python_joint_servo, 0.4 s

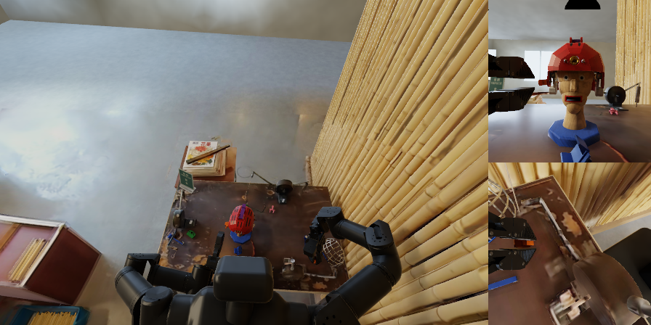R joints -106 -58 142 -92 0 -28 70, 325 -374 40, -32 -18 -93, 47 83 -32, 14. L joints 134 132 75 -134 17 80 75, 400 112 122, 99 -14 0, 0 -3 -100, 16. Camera -99 -3 1261, 66 1 -75, 5 -100 2
right.servo_j([-1.849, -1.010, 2.487, -1.600, 0.007, -0.485, 1.230])
right.gripper.move(0.014)
left.servo_j([2.338, 2.311, 1.313, -2.335, 0.300, 1.400, 1.315])
left.gripper.move(0.016)

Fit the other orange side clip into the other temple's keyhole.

right.servo_j([-1.899, -1.017, 2.448, -1.578, -0.186, -0.520, 1.303])
right.gripper.move(0.000)
